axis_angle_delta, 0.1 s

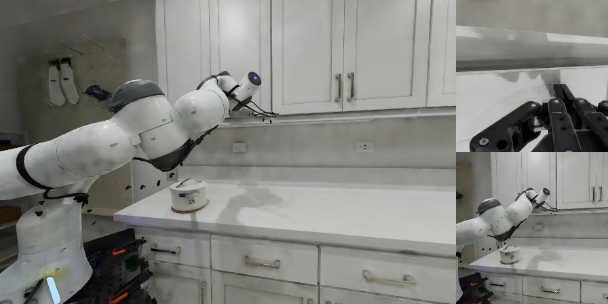R 737 130 555, 34 92 -21, -94 35 0, 0. Camera 153 -599 350, 61 79 -5, 79 -61 -2

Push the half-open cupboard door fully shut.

position: 0.4 0.3 -0.1; rotation: 0.06 0.20 -0.98 0.4; gripper: 0.0
